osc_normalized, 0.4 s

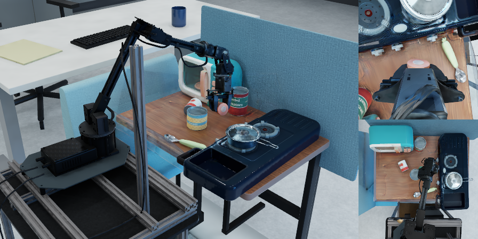R 372 -94 98, -20 -24 -95, -97 15 17, 35. Camera -464 -926 693, 55 68 -48, 78 -63 0

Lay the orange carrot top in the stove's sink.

[-0.257, -0.244, 0.107, -0.005, -0.047, 0.106, 1.00]
